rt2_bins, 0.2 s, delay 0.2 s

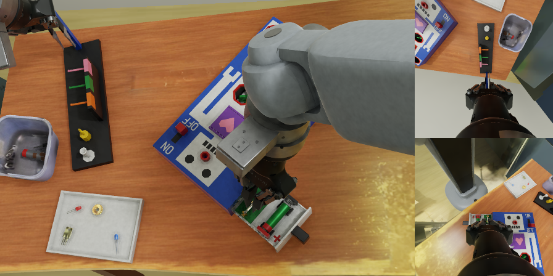R 366 -87 34, -23 25 -94, 62 78 5, 10. L 625 233 131, 40 10 -91, -24 97 0, 16. Camera 152 -199 850, 36 21 -91, 8 -98 -19

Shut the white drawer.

0 116 108 127 124 127 128 231 128 128 128 128 128 128 214
